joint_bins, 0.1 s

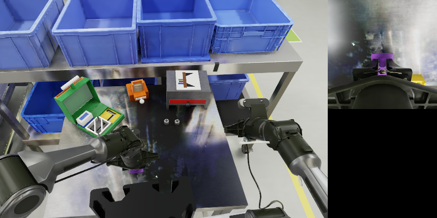R joints -3 56 -40 -2 39 2, 267 -323 163, 64 -6 -76, 9 100 0, 20. L joints -52 102 -65 9 50 -56, 238 41 44, 17 -2 -98, 3 100 -2, 16. Camera -116 -6 739, 65 -9 -76, -14 -99 0

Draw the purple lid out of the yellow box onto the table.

128 128 128 128 128 128 60 124 134 124 130 127 122 0
